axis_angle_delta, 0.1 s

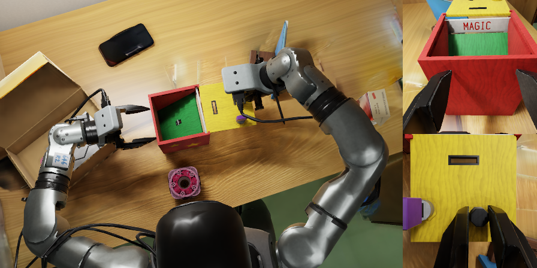R 321 -104 145, 0 51 -86, 100 1 0, 15. L 294 97 119, 7 -96 -28, -100 -7 0, 59. Camera 97 10 942, 19 -3 -98, -15 -99 0

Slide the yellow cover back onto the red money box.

right position: 0.2 0.1 0.0; rotation: -0.21 0.05 0.98 1.2; gripper: 0.0
left position: 0.0 0.0 0.0; rotation: 0.58 0.78 -0.24 0.1; gripper: 6.0
